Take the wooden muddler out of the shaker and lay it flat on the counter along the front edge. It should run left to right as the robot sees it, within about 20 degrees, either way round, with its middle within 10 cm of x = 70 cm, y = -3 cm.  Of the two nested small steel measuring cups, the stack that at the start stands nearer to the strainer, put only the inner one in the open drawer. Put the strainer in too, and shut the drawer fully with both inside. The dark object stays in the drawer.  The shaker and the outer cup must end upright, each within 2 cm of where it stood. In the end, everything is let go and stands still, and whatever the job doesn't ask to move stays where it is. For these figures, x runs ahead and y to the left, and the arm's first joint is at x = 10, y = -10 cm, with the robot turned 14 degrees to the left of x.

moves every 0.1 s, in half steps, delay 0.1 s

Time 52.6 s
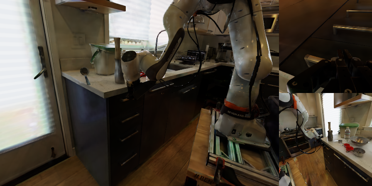C521 R496589454508583555428543446009e576451415

R497348458527514532540
R479340463530514535540
R469344467530514535540
R461352473530516535540
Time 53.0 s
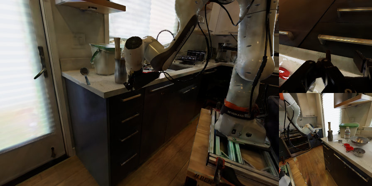C521 R494567450501576565419539455047e587444405

R456358478530516537535
R443362489531516539525
R430362498533514542516
R421374510535514542506
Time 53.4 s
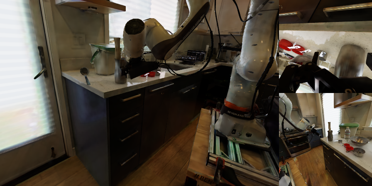C521 R490545447495565576411531468083e595440398

R416384520536516543500
R411402531536516544500
R406418537536514544500
R400432542534514544500
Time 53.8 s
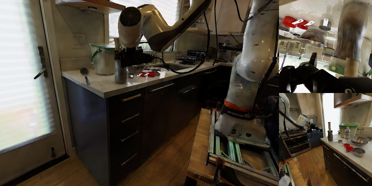C521 R482525451491548587404518480086e596440397

R395442545534514544500
R414468529522510533500
R432492513513504522500
R450508501505500512500
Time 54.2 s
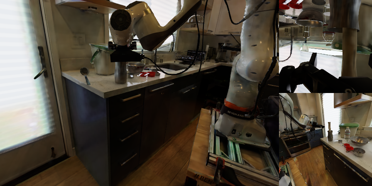C521 R474514457491532594401505489086e590442399

R459508498504498509500
R464508495504498507500
R466508495504498507500
R470510496503498505500
